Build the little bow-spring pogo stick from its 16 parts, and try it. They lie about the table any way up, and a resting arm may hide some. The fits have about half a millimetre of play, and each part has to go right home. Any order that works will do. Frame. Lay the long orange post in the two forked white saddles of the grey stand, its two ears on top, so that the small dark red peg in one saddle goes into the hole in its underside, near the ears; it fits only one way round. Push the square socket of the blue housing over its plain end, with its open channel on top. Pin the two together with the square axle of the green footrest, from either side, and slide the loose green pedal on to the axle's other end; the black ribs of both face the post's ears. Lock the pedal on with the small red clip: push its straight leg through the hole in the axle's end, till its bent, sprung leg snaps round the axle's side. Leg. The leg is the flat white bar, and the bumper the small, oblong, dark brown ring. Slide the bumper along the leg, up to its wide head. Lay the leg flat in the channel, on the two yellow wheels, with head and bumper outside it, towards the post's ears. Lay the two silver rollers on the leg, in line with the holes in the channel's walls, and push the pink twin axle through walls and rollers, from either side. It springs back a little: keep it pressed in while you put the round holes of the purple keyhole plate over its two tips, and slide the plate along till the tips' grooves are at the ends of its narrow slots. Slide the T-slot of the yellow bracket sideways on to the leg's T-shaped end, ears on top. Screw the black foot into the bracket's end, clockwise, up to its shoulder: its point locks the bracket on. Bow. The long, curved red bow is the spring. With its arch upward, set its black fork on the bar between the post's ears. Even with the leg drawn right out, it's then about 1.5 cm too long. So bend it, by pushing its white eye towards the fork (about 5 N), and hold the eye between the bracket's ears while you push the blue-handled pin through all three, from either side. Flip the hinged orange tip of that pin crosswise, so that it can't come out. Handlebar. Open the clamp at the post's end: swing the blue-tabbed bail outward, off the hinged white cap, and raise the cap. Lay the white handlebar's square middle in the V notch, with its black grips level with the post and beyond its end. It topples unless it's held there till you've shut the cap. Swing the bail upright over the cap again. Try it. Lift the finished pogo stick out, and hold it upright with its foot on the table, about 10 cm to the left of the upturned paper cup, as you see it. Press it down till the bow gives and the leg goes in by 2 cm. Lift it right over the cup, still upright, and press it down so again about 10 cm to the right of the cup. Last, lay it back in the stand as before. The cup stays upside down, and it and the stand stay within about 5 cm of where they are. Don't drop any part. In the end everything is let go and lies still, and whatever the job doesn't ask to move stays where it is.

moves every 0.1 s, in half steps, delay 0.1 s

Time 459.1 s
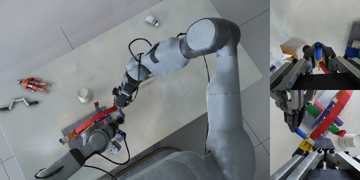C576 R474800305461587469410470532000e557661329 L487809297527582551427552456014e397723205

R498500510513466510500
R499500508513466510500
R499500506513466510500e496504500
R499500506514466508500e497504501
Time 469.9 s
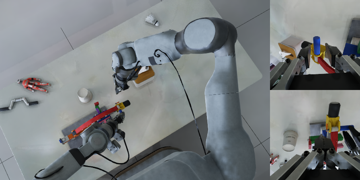C576 R479797320477592469549483414000e555660329 L485809298525582552426551456030e397722205

R502500505 L511502494
R502502505 L511502494
R502500505 L512502492
R502500505 L512502492
R502500505 L512502492
R503502503 L511502494
R502502505 L511502494
L511500494
L509500495
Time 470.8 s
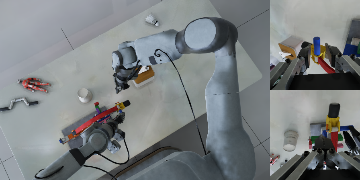C576 R479797320477593470549484414000e555660329 L486809298526582552426551456030e396721204

L509500495
L509502495
L509500495
L509500495
L509502495
L509502495
L509500495
L509500495
L494466473
L478430451496502498500
L458438456495502502500
L447460471491504505500
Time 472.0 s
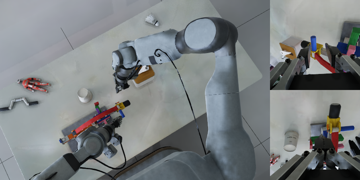C576 R479797320477593470549484414000e555660329 L480800291525583549426549455030e393716199

L441478470489504506500
L464484489496502505500
L464490487493502506500
L451492477489504506500
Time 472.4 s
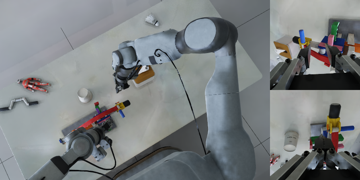C576 R479797320477593470549484414000e555660329 L471798285523588542423543453030e389709193

L431490479488502508500
L459494489493500506500
L458496491493500506500e498492484
L449500478489504506500e498488480
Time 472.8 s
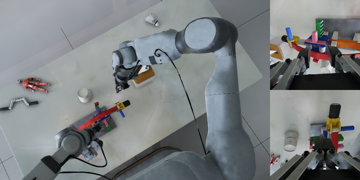C576 R479797320477593470549484414000e555660329 L461797282519591536420536451030e387704190

L429500478488502508500
L457498488491500505500
L458498491493500506470
L447502481489504506470
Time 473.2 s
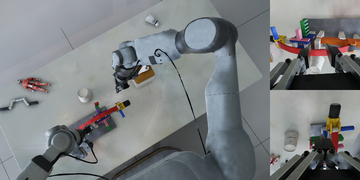C576 R479797320477593470549484414000e555660329 L450797278515595529418528450020e387701187

L429504478485502509481
L456502490493500506500
L459502489493502506500
L446506479487504505500
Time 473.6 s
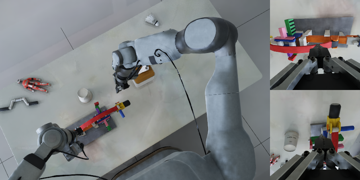C576 R479797320477593470549484414000e555660329 L439798274511597521416520450000e386698186

L429508478485502509500
L457506488491500505500
L462510488491500505500
L448516480489502506500
